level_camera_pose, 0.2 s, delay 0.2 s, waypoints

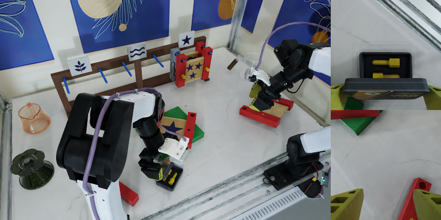R 308 553 604, -54 83 12, 26 3 96, 55. L 6 632 391, 34 91 -23, -47 -4 -88, 82. Camera 693, 0 70 71, 100 0 0
R577638401446583512526503596055 L501658348534591477453496412082

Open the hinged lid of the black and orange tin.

R577638401446583513527502596055 L505656347541588475452497412077
